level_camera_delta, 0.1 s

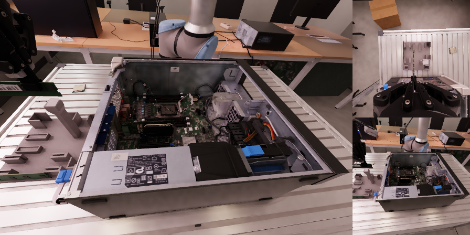R -229 146 199, 0 100 -1, -8 1 100, 3. Camera 389, 5 73 68, 100 -7 0

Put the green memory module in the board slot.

R600474540500499500497
